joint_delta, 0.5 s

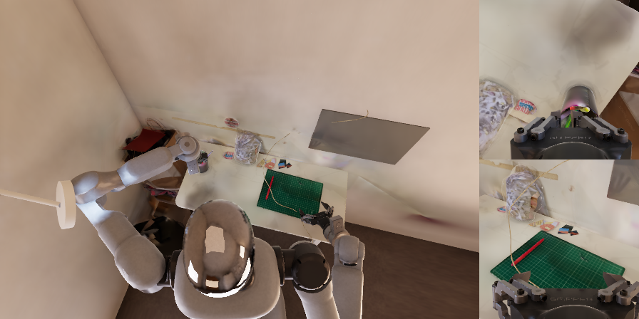R joints -121 74 72 134 20 -32 -38, 297 -347 163, 79 21 -58, 25 -97 -1, 102. L joints -15 -43 61 -104 26 -16 72, 525 130 185, 32 -8 -94, -15 98 -14, 15. Camera -121 -45 1330, 50 0 -87, -4 -100 -2

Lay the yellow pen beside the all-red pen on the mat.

L483500537602471450467501
